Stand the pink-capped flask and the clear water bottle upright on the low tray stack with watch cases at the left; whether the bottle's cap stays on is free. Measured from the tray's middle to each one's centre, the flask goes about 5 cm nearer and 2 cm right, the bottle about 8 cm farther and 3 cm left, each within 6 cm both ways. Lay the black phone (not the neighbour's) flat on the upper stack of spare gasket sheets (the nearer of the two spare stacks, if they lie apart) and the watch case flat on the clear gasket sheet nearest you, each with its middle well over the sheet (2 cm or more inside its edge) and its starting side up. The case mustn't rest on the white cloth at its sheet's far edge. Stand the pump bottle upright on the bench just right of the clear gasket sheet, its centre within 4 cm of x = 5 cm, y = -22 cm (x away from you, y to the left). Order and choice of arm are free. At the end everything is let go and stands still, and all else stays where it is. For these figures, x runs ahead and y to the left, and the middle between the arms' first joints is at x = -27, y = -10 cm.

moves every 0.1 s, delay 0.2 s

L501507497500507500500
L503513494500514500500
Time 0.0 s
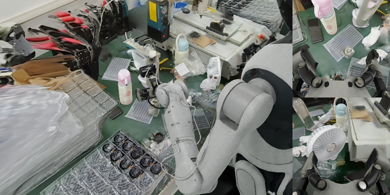C546 R611721527431525568570499571121e715696433 L502721474465560572590499544121e540701353

L500525486500521501482
L502531484500526501482
L500537480499528501474
L500535481500529501483
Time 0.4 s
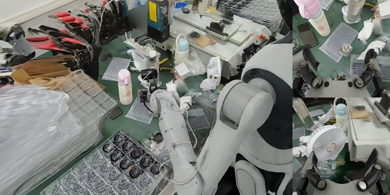C546 R611721527431525568570499571121e715696433 L505724473481558579597499524115e538698348

L497530482500524500490
L497524485500520500500
L498519495500513501500
L499517503499507500500
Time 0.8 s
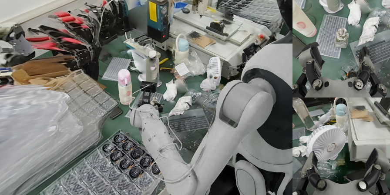C546 R611721527431525568570499571121e715696433 L507738466517557581598500479089e531691344

L501508505500503500500e492498507
L500503503e494496502
L499501499
hold
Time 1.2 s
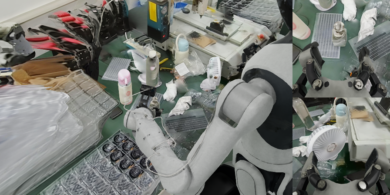C546 R611721527431525568570499571121e715696433 L507743466525557579595500470089e528690348

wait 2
L502509510
L504519520500499500500
L509526530500498498493
L510530534500499499493
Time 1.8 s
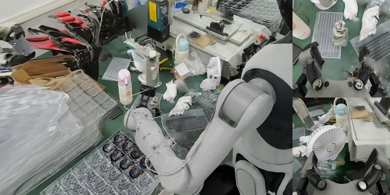C546 R611721527431525568570499571121e715696433 L507746468524558578595501470089e527691350

L510524530501500499494e499511528
L508518523e496505521
L502510511500500500460
L502503504500500500460
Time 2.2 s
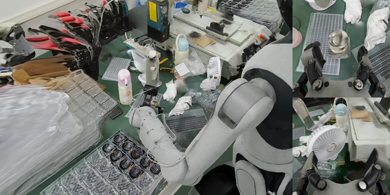C546 R611721527431525568570499571121e715696433 L511756479523557579596500471082e529697360

L500500501500500500460
L501500501500500500460
L501500501500500500460
L501500501500500500460
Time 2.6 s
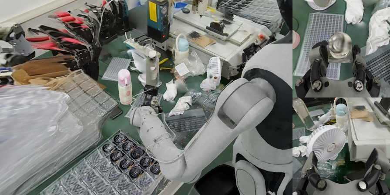C546 R611721527431525568570499571121e715696433 L511758481523557579596500471053e528698363

L501493501
L501486500
L500479501
L498478500
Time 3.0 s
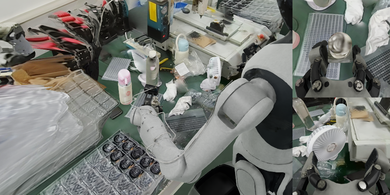C546 R611721527431525568570499571121e715696433 L512757481523558578596500471053e528698362

L499486500
L499494500
hold
hold
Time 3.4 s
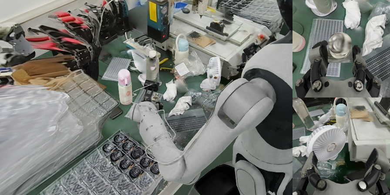C546 R611721527431525568570499571121e715696433 L511751481523557579596500471053e527696361

hold
hold
hold
hold
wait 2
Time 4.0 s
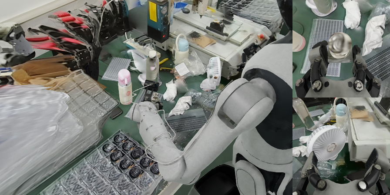C546 R611721527431525568570499571121e715696433 L511750481523557579596500471053e527696360

L512495502
L524490503
L543485506
L555483508499501500490
L566485510
L567490510
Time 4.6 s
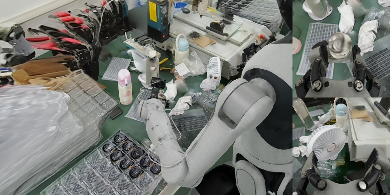C546 R611721527431525568570499571121e715696433 L522746482522558578596501473053e530697358

L568497510
L568501511
L568505511
L567507511501501498490
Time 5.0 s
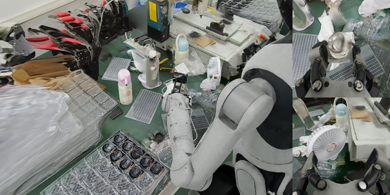C546 R611721527431525568570499571121e715696433 L544743486522558578596501472053e536702358

L567510513
L567512514
L562515514
L558516515
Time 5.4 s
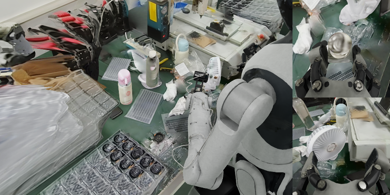C546 R611721527431525568570499571121e715696433 L569746491522557579596501472053e547708362

L545515513
L534515510
L519514507
L512513504
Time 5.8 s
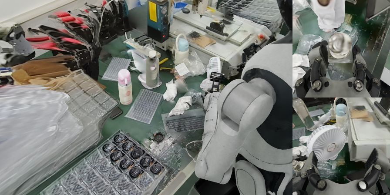C546 R611721527431525568570499571121e715696433 L591752496523557579596500471053e559712370

L505510502
L503508501
L502503501
L502501501
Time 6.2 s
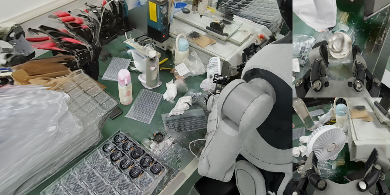C546 R611721527431525568570499571121e715696433 L596757498524557578596500471053e561713372

L502499502
L502499502
hold
hold
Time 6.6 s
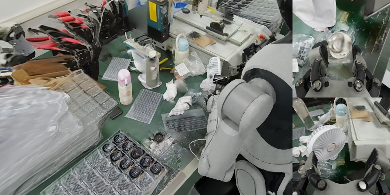C546 R611721527431525568570499571121e715696433 L596758498524557578596500471053e562713372

hold
L500500500500500500532
L500500500500500500532
L500500500500500500527
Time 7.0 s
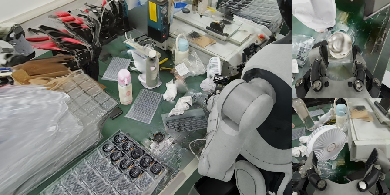C546 R611721527431525568570499571121e715696433 L596758498524557578596500471055e562713373

L500500500500500500508
hold
hold
L496493490
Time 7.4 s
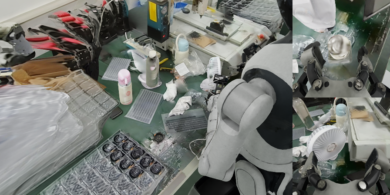C546 R611721527431525568570499571121e715696433 L596758498524557579596500471083e562713373

L492486480
L480479475501496500500
L472475475502494499500
L459474486503490499500
L448476497504487500500
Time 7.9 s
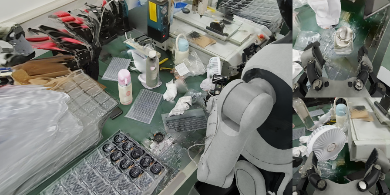C546 R611721527431525568570499571121e715696433 L591751492521556580597500474083e559711365

L443479508505486500500
L441482513504486500500
L441483518504486500507
L441482521504486500507
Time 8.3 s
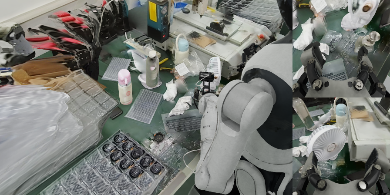C546 R611721527431525568570499571121e715696433 L571742492507551586600500492083e556709360

L442484523504486500510
L442484524504486500507
L442484525504486501509
L442484524504486501506
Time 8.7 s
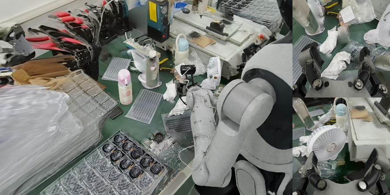C546 R611721527431525568570499571121e715696433 L547735500489546588599500512093e555711366

L447486523503487501500
L450488522503488501500
L464493520502492501500
L475497517501495500500
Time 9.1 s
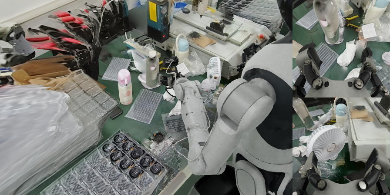C546 R611721527431525568570499571121e715696433 L525729510472542587595500530099e553712377

L488500510
L495500504
hold
hold
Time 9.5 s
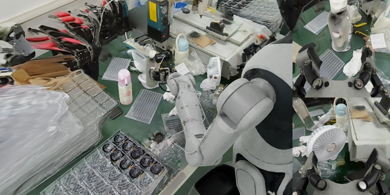C546 R611721527431525568570499571121e715696433 L517727515466540585593500536099e552711384

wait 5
L495502509
L491505518
L487507529500500500496
L485508535
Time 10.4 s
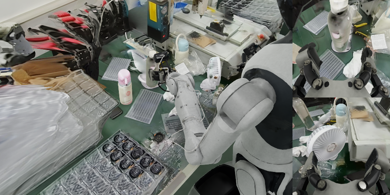C546 R611721527431525568570499571121e715696433 L516728518466540585593500537099e551711387

L485508537500500501494
L485508536
L489507527
L492504520
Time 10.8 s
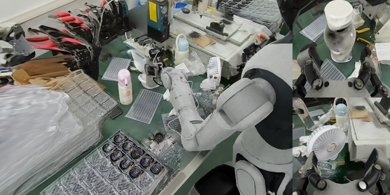C546 R611721527431525568570499571121e715696433 L511731529466540585593500537095e549708398

L496502510499500500460
L499500503499500500460
L500500500500500500460
L500501500500500500460
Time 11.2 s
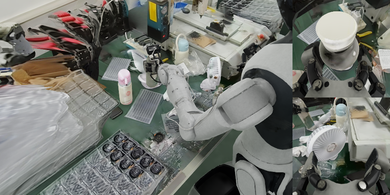C546 R611721527431525568570499571121e715696433 L507733538466540585593501537081e548704407

L500501500500500500460
L500501500500500500460
L500493500
L500486500
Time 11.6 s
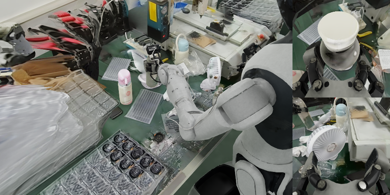C546 R611721527431525568570499571121e715696433 L507733538466540585593501537074e548704407

L500478500
L498474501
L497481501
L498490501
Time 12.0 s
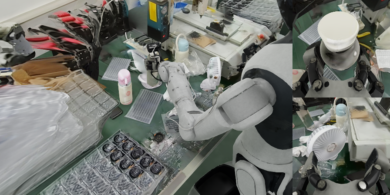C546 R611721527431525568570499571121e715696433 L508729538467542585593500537074e547704407

L498497499
L498497500
L498497500
L499498500
L499498500
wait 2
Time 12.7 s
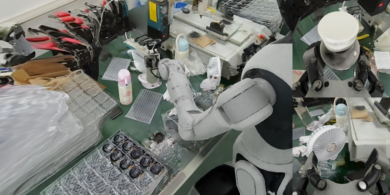C546 R611721527431525568570499571121e715696433 L508726538466541585593500537074e547704407

hold
L496497488
L493495476500499500490
L489495458499497499490
L488493448499496499490
L484491441500496500490
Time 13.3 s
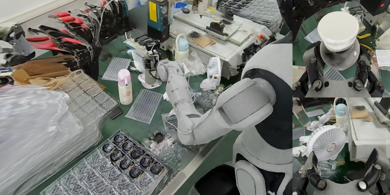C546 R611721527431525568570499571121e715696433 L505723531465540585593501538074e546706401

L484491440500496500490
L483492439499496499490
L484491440499496499490
L482491440500496500490
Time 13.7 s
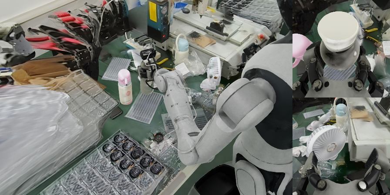C546 R611721527431525568570499571121e715696433 L499719508460541582590500543074e545709382

L482493440499496500490
L480494439499496500490
L479494440499496500490
L477495440499496500490
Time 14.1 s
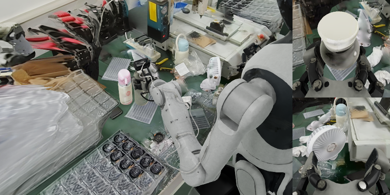C546 R611721527431525568570499571121e715696433 L491715485456541580588500548074e546707363

L476495440499496500490
L474496439499496500490
L474496440499496500490
L473497440498495500490
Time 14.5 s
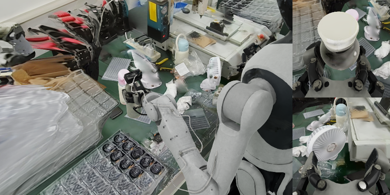C546 R611721527431525568570499571121e715696433 L482712461453542578585500552074e550702346

L472498441498495500490
L471499441499496500490
L469502440499496500490
L467504440499495500490
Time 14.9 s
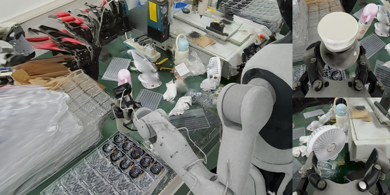C546 R611721527431525568570499571121e715696433 L471710439449542575583500556074e556696334

L466505441500494499490
L465506442500494499490
L464507443500495500490
L465508447500496500490
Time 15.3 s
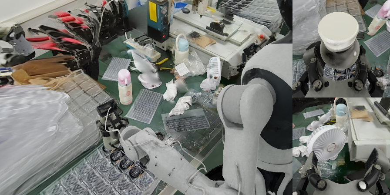C546 R611721527431525568570499571121e715696433 L459710417445542572580501561074e559691329

L467509450501496500490
L474511461501496500490
L480513470500496500490
L488512483
